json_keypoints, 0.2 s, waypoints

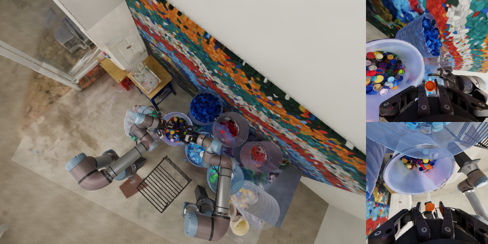R 504 101 348, -3 87 -48, -98 7 19, 55. L 509 122 352, 16 -80 -58, 12 -56 82, 28. Camera 476 56 1569, 8 4 -100, 43 -90 0
{"right": {"points": [508.5, -4.1, 405.8, 541.3, 98.3, 340.6, 467.6, 103.5, 355.0]}, "left": {"points": [489.9, 217.9, 421.7, 512.3, 108.4, 372.0, 506.5, 135.4, 332.9]}}

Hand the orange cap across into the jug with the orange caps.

{"right": {"points": [508.7, 0.5, 403.8, 521.8, 103.8, 341.6, 487.7, 106.1, 348.1]}, "left": {"points": [489.7, 217.7, 421.6, 510.4, 116.1, 360.4, 508.0, 127.4, 344.1]}}
